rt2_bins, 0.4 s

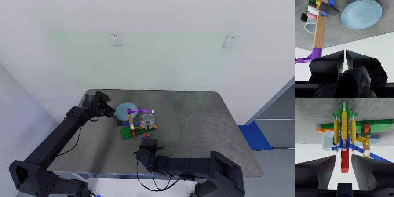R 259 -26 130, 86 18 -47, -21 98 0, 28. L 399 180 260, 62 -41 -67, 55 84 0, 0. Camera -75 -39 849, 70 1 -71, 2 -100 0

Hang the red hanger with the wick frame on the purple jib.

0 146 132 119 128 128 123 173 128 129 128 128 128 128 255
